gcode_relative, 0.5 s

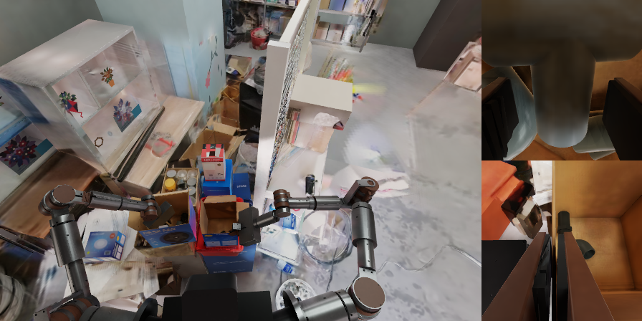R 329 -42 427, 4 71 -71, 100 -2 3, 3. L 447 311 276, 1 -1 -100, 77 -64 1, 47. Camera -72 -57 1453, 62 -4 -78, -6 -100 0

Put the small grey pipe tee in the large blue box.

T1 G91 G1 X0.0 Y0.0 Z0.0 A0.0 B0.0 C0.0 S0.0
T2 G91 G1 X1.0 Y-1.1 Z77.0 A0.0 B0.0 C0.0 S45.9
